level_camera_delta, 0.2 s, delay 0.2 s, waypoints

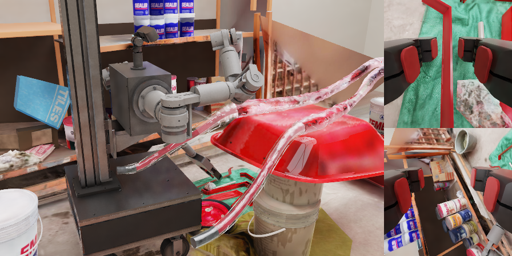R 248 371 1951, 17 47 87, -9 88 -46, 106. L 169 1177 2248, 54 74 39, 58 1 -82, 54. Base. Head 0 60. Camera 1218, 0 34 94, 100 0 0

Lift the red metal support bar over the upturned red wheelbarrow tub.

R500500500499500500500 L490499490499496499499 B500500500
